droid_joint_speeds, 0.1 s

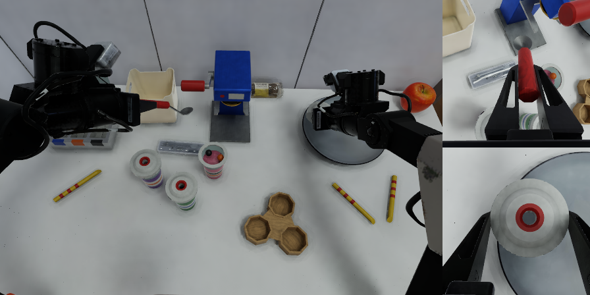R joints 10 119 -84 11 1 0, 499 -243 83, 68 12 -72, 18 -98 0, 69. L joints -17 101 -91 29 -20 -10, 397 151 229, 59 -54 -60, -41 -84 36, 15. Camera 56 0 656, 50 2 -86, 3 -100 0

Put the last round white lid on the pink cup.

[0.34, -0.15, 0.01, 0.11, -0.23, 0.25, 0.70, -0.07, 0.20, -0.50, 0.25, 0.73, 0.08, 1.00]
